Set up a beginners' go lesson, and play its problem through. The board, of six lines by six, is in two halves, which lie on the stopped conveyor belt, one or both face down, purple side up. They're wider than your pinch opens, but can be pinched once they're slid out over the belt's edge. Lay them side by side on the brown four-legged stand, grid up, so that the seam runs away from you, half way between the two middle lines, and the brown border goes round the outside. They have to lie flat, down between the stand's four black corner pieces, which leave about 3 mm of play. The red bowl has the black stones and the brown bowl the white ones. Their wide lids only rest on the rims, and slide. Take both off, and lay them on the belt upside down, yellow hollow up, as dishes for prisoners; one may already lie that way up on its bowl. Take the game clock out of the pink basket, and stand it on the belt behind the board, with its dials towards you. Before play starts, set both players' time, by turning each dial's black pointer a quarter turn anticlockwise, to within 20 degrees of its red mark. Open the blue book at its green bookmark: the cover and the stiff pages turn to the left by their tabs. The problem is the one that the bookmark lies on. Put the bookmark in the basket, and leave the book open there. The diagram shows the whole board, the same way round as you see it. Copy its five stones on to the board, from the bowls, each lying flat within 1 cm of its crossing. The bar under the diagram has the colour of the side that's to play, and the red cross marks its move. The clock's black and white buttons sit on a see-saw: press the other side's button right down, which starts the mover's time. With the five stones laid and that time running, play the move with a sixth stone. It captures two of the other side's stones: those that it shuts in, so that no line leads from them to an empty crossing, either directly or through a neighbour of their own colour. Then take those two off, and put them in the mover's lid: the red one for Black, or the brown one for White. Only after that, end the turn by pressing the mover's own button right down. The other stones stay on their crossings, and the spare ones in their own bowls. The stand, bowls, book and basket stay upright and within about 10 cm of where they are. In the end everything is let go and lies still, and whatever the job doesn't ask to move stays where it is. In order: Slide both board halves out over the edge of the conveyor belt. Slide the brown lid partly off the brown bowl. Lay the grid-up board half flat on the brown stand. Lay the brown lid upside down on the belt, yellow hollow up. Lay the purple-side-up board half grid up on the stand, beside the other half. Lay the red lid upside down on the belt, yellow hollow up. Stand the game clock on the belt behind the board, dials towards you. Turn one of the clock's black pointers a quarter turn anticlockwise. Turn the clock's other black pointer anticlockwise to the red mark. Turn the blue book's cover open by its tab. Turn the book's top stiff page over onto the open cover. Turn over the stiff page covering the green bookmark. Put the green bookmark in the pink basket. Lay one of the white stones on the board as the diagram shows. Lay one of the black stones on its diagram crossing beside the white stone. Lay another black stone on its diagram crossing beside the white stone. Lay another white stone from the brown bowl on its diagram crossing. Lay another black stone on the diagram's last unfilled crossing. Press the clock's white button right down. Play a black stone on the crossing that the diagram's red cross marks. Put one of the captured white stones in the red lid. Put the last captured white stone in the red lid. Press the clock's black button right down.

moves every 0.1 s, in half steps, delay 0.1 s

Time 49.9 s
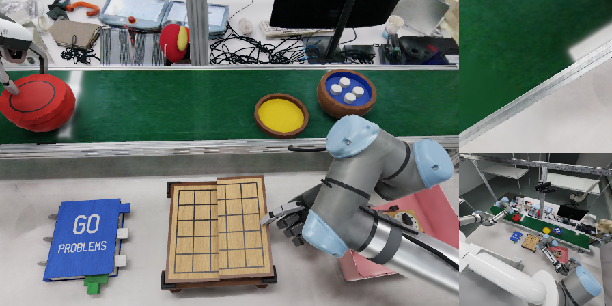C559 R528671308401512503512599510013 L387630378527592472528520594072

R499516497498500513494 L502500479
R502516496500502513494 L500500487
R502514492499500511494 L499502493
R502510487499500506494
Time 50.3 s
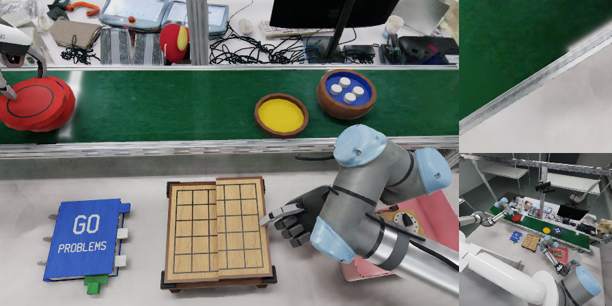C559 R528673308400505503505599510013 L387631375527592472528520594073

R501506485
R501508489494500499494
R501512494487500500494
R502514496485500499494
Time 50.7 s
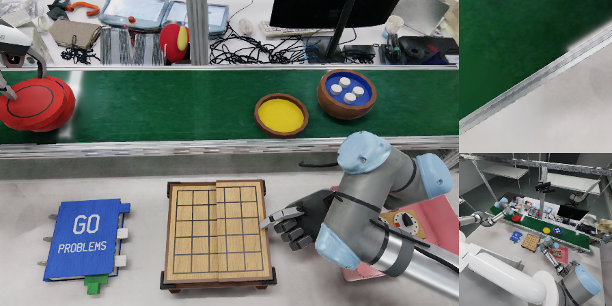C559 R528674306400503503503600507013 L387631375527592472528520594073

R502510501487500500494
R502506501494500499538
R502504501496500500538
R500500500500500500522
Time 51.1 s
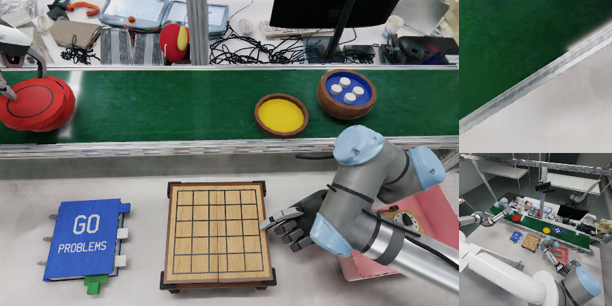C559 R528676306400503502503600500024 L387631375527592472528520594073

R500502500500500500508
R499502502500500500505
R499502502500500500505
R500502500500500500505
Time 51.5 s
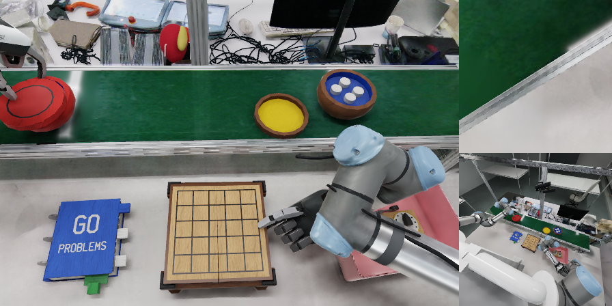C559 R528676306400503502503600500035 L387631375527592472528520594073

R500500500500500500505
R500500500500500500505
R501502498500500500505
R502500501500500500505
R502500501500500500505
R501500498500500500505
R500500500500500500505
